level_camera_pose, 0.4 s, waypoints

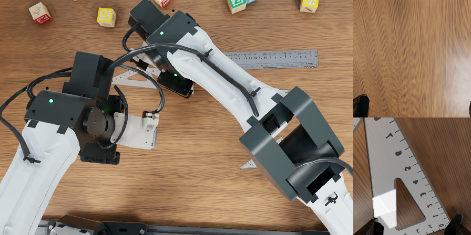R -71 838 200, -1 100 0, 45 0 89, 55. L -206 765 77, 1 100 1, -10 1 -100, 75. Camera 851, -11 99 13, 99 11 0
R482709300499600500545500589055 L448691269501600501490501400075

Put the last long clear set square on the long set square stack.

R482705301501600500545499589052 L448691269499600501491501400075
